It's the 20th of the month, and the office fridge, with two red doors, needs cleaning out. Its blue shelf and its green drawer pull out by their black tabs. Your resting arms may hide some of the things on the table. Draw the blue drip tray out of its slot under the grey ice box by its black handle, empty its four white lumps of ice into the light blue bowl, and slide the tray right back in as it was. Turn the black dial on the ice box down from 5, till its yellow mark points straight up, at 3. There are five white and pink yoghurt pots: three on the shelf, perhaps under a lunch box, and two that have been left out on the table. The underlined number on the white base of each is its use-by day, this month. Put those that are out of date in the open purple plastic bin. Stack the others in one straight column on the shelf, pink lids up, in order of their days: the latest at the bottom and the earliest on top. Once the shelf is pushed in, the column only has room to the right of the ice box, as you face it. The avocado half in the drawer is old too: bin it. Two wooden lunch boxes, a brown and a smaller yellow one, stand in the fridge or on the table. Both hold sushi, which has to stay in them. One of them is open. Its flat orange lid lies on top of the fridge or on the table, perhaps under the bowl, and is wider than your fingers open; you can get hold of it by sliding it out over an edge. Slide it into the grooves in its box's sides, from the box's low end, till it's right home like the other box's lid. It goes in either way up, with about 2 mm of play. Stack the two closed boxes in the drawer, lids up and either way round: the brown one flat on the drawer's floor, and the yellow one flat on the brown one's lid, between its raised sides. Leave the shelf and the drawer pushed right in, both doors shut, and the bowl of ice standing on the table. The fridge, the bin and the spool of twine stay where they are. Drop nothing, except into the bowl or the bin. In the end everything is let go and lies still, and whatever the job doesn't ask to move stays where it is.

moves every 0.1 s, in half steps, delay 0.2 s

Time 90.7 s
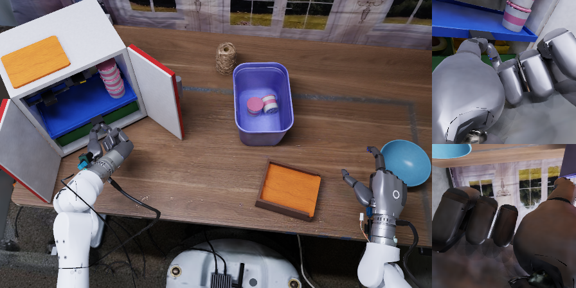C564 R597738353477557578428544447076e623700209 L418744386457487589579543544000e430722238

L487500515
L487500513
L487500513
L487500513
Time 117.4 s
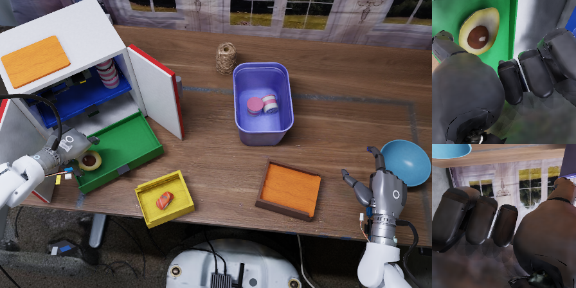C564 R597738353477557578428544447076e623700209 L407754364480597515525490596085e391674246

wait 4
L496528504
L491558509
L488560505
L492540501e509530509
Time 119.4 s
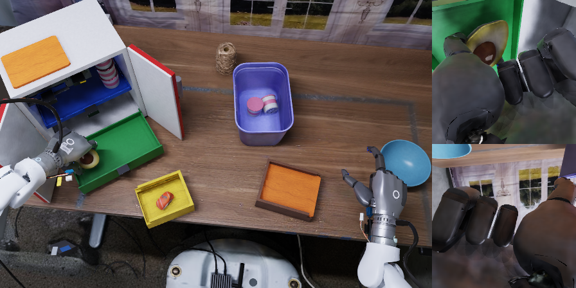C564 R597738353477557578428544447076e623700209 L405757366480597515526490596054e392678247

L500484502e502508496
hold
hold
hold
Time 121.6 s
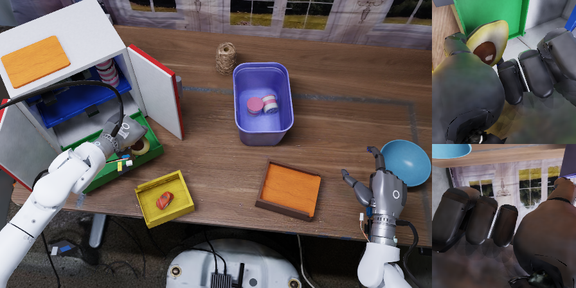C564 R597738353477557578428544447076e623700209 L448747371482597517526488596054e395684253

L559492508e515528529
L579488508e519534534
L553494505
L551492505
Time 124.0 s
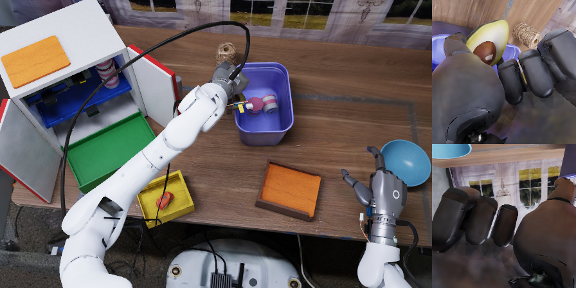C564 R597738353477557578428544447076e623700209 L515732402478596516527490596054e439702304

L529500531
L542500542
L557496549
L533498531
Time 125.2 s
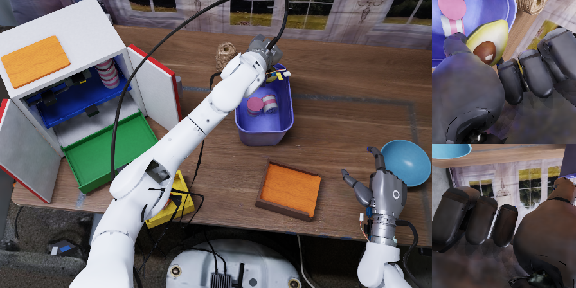C564 R597738353477557578428544447076e623700209 L536732422480597516526490596054e463691317

L507516505
L505512506
L507512505
L507512505
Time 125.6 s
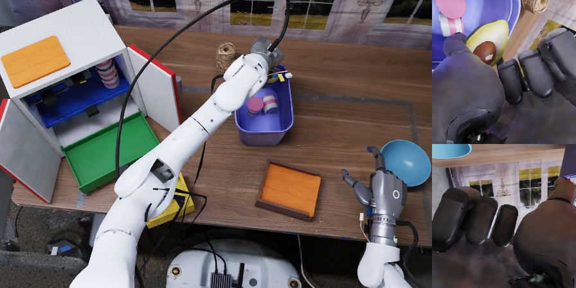C564 R597738353477557578428544447076e623700209 L537735423480597516526490596054e466690317

L506512503
L504508504500500498532
L502502502500500498532
L500500500500500500524
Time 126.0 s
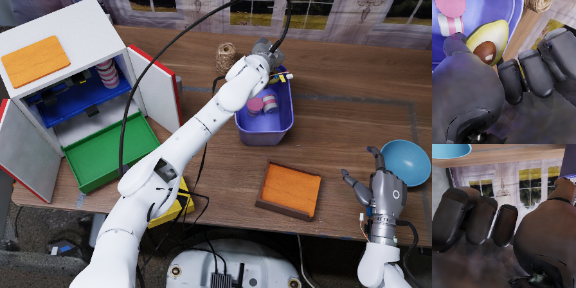C564 R597738353477557578428544447076e623700209 L538737424480597516526490596057e467690317

hold
hold
hold
hold
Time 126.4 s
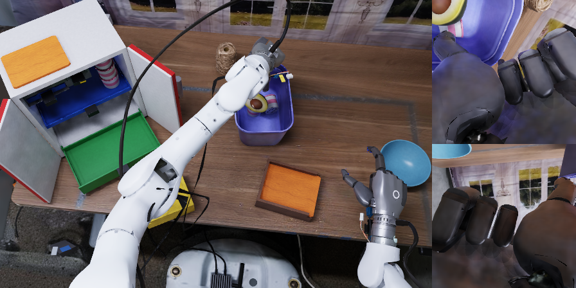C564 R597738353477557578428544447076e623700209 L538737424480597516526490596081e467690317

hold
hold
hold
hold
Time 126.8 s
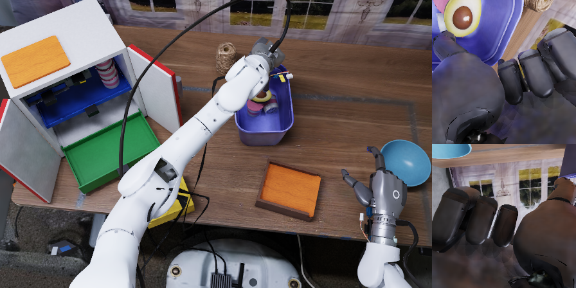C564 R597738353477557578428544447076e623700209 L538737424480597516526490596081e467690317

hold
L502490484500500496486
L505480469501498492486
L509490451501498492486
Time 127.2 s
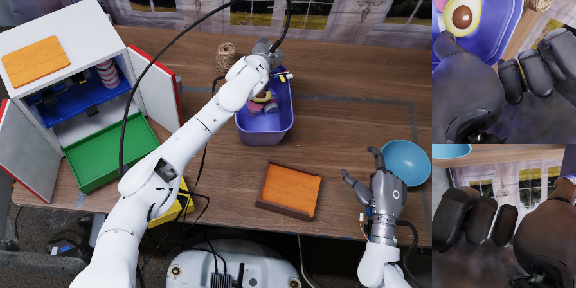C564 R597738353477557578428544447076e623700209 L539736423481597516526490596075e466692316

L514506434499498494492
L515514426
L509510453
L509506453500500498495
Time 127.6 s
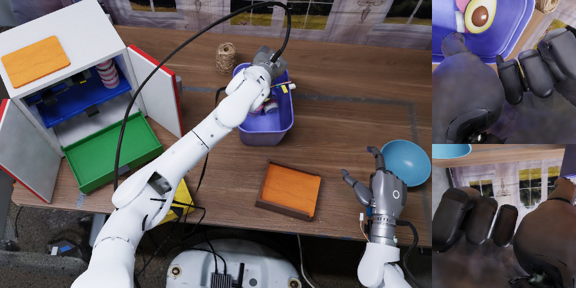C564 R597738353477557578428544447076e623700209 L541735411484597516524488596060e462698312

L508502441500498496495
L517506426
L511506449
L511504449498500498495
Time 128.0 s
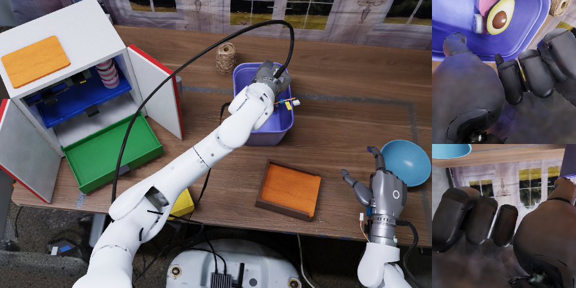C564 R597738353477557578428544447076e623700209 L543736400486598515523488597055e460704307

L508504439498500498495
L515506426498500496500
L511506449
L511508449498500496494e488514483
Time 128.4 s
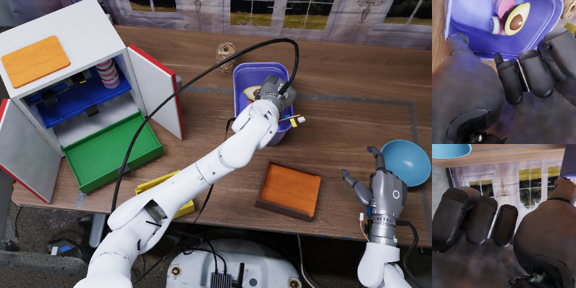C564 R597738353477557578428544447076e623700209 L545736388487598514523489597050e458709302

L510506439500500496494e486516479
L513510424
L511510447
L509512449496500496495
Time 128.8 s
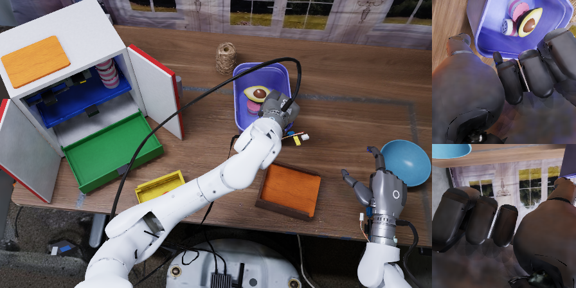C564 R597738353477557578428544447076e623700209 L547737377489598514523488597043e457712297

L506514441498498496495
L511520425498500496500
L509516447
L505518451498502496495
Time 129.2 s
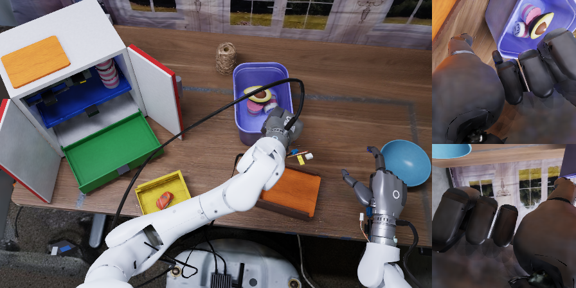C564 R597738353477557578428544447076e623700209 L549739365491599513522489597038e456716292

L504522443497500494495
L507532427495500494500
L505520451
L503526453498502496494
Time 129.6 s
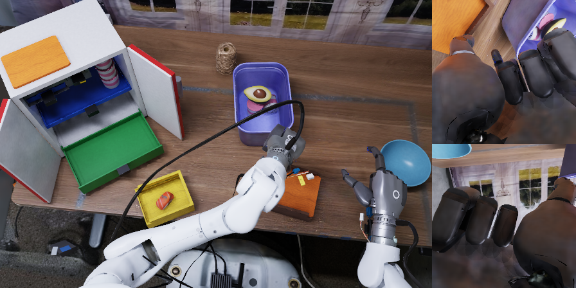C564 R597738353477557578428544447076e623700209 L550743354494599512522490597033e454720285

L501532446499500494494
L502542434497502494500
L501530450497502494500
L500524462498500496494
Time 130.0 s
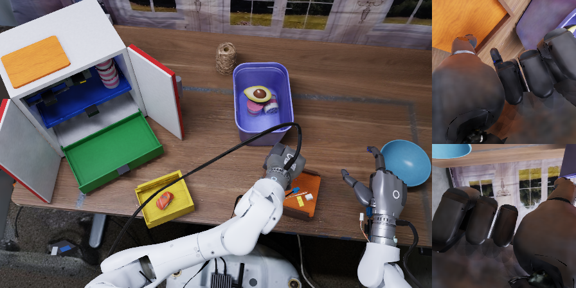C564 R597738353477557578428544447076e623700209 L551748344497599511523489597026e452723277

L501522466498500496494
L501524466
L497520474500500496500
L500514478
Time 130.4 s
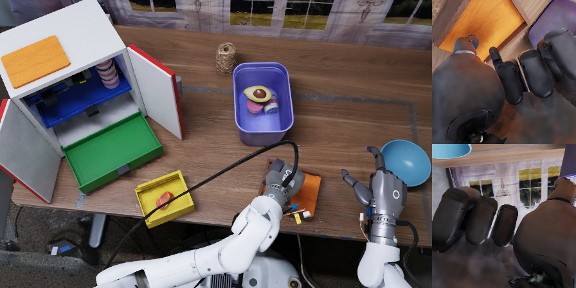C564 R597738353477557578428544447076e623700209 L551753337500599510523490597020e450725271

L498512482
L501510486
L499510488498500498500
L499510486
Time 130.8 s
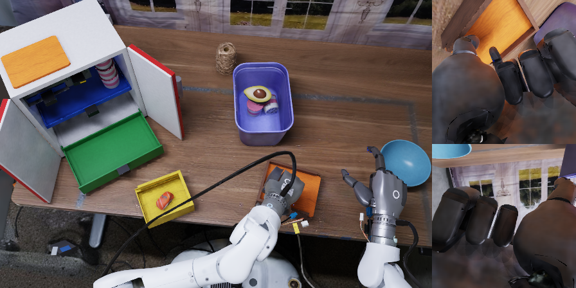C564 R597738353477557578428544447076e623700209 L551755334501599511523489597020e449726267

L499510486e498504478
L499508490e498504480
L500504496
hold
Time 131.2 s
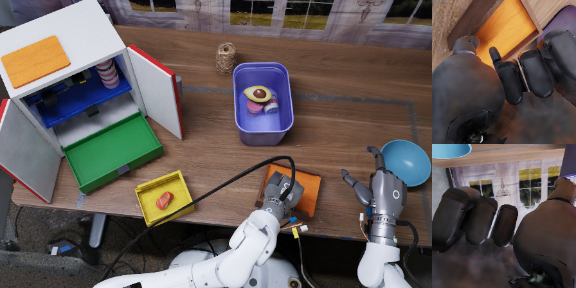C564 R597738353477557578428544447076e623700209 L551757331502600509523491597020e448726265

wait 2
L498530502
L496554502
L490568497
L494542497
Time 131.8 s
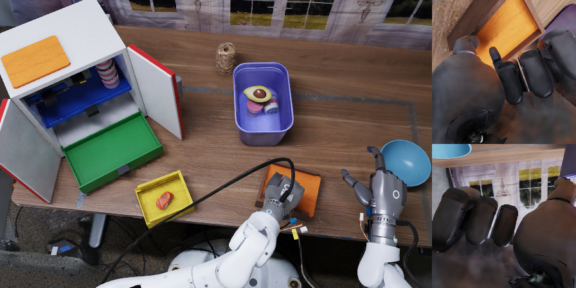C564 R597738353477557578428544447076e623700209 L552761332503599510523489597020e448727263

L496524498
L498514500
L498514500500500500481
L498512498500500500481
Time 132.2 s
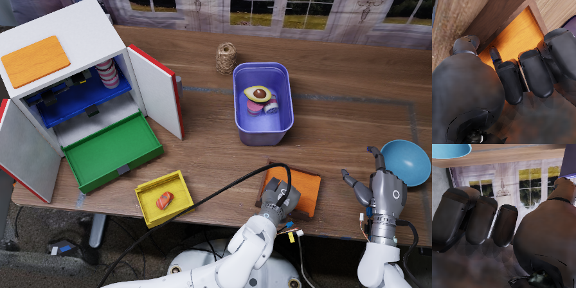C564 R597738353477557578428544447076e623700209 L551766331502599510523490597020e447727262

L496510498
L496510498
L496480498
L496450496
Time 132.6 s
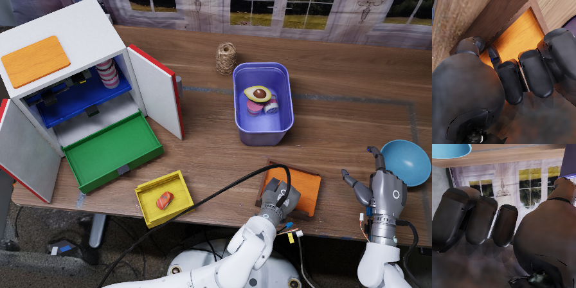C564 R597738353477557578428544447076e623700209 L551767332503599511523489597005e447727262

L500454502
L505474508
L500494504
L500496504
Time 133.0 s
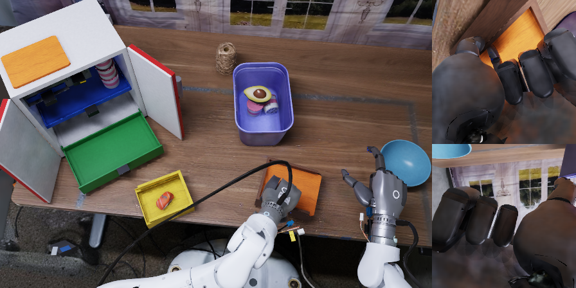C564 R597738353477557578428544447076e623700209 L551761331502600509523491597005e447726263

L500496504
L500496504
L500496504
L500496502
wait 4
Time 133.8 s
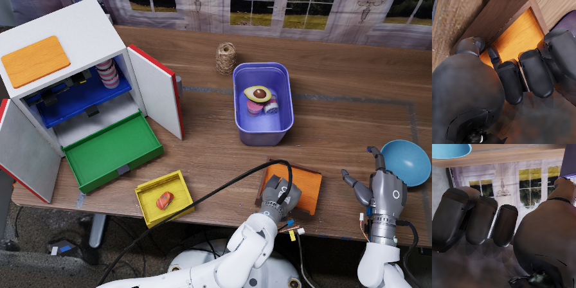C564 R597738353477557578428544447076e623700209 L551761331502600510523490597005e445726263

L472490505500496500497
L445480509500490498497
L429478511500486498497
L458488504500492500497
L460488502500492500497
L444482503498488500497
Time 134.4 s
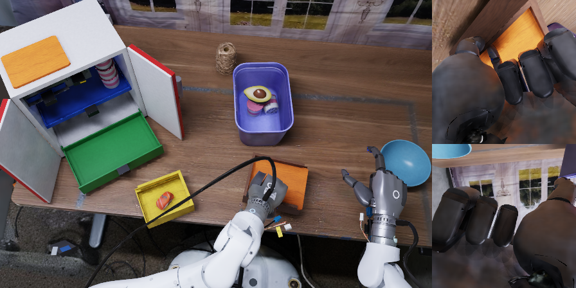C564 R597738353477557578428544447076e623700209 L540757333502599511517489598005e440725261

L429478509498486500497
L458486506500492498497
L458488506500492500497
L444486505498488500497
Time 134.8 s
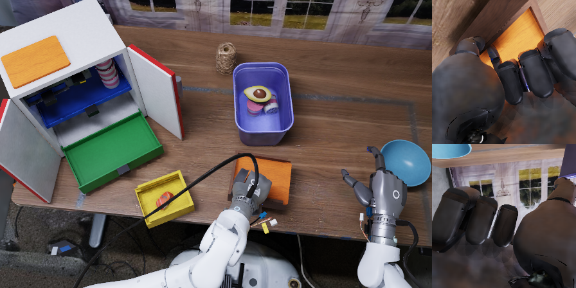C564 R597738353477557578428544447076e623700209 L529753335501599511510489599005e434723260

L431480511500486500497
L458486506500492500497
L458488506500492500497e482494482
L442486508498488500497e476490480
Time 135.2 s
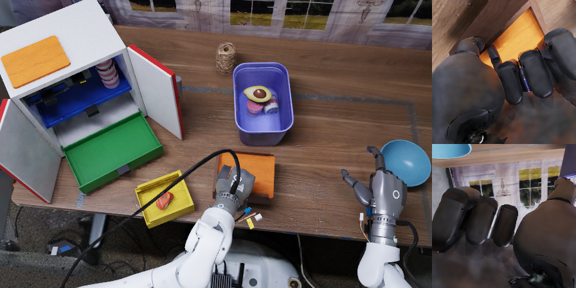C564 R597738353477557578428544447076e623700209 L519750337500599511503489599005e428720258

L429484511498484500497
L429480513500484500497
L429480513498486500497
L429482513498486500497
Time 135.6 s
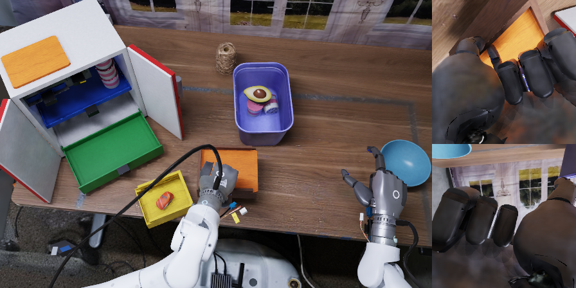C564 R597738353477557578428544447076e623700209 L507747339499599511494489599005e423718256

L457488510500490502497
L459490508500490502497e487492487
L445488509498488500497
L429482513498486500497
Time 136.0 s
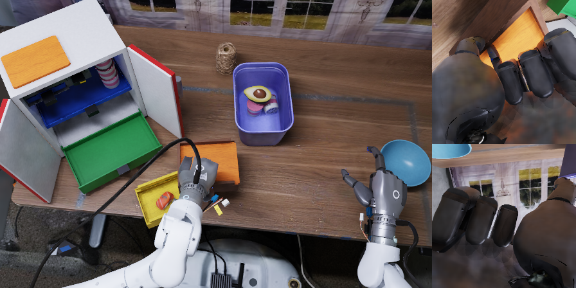C564 R597738353477557578428544447076e623700209 L496744341498599510486490598005e416713255

L425480515500484502497
L427482517500484502497
L429486515498486500497
L427486517500484500497
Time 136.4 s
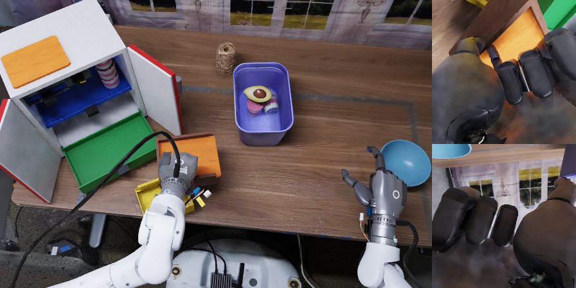C564 R597738353477557578428544447076e623700209 L482740344496600509476490597005e411708254

L426484521502484502497e477474486
L430488519500484502497e479476486
L428492519500482502497
L426496521500482502497
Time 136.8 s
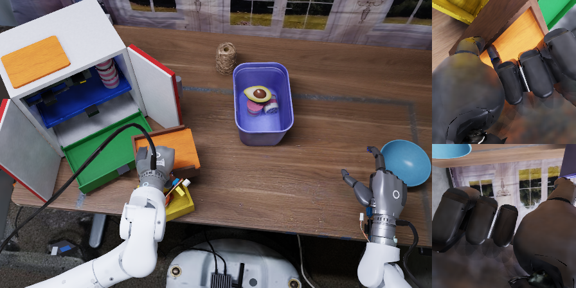C564 R597738353477557578428544447076e623700209 L468737348495600508466490594005e405702253

L426500521500484502497
L426504523502482500497
L424510526504480500497
L426514525502482502497
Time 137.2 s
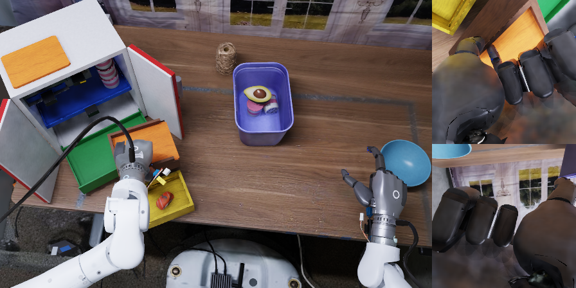C564 R597738353477557578428544447076e623700209 L455737352494599509456490589005e402698251

L434516525502484500497
L446514523502486500497e510516483
L456514518500490500497e513518487
L465514515500492500497
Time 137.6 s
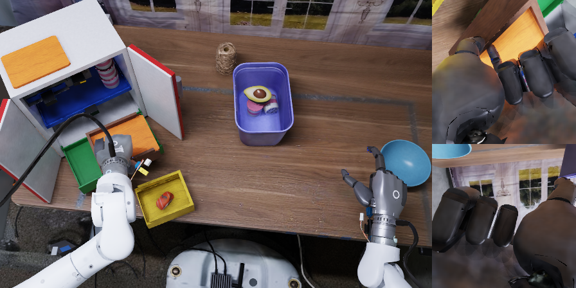C564 R597738353477557578428544447076e623700209 L442739358493599510446488584005e402698248

L475508511500494502497
L485508510
L487508511
L487510513
